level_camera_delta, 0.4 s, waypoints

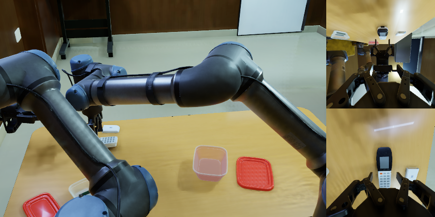R -246 729 1013, 8 100 0, 2 0 100, 75. L -405 621 1019, 99 9 -3, 3 0 100, 74. Camera 775, 0 51 86, 100 0 0

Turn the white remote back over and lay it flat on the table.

R499533502500496499499 L500500500500500500501
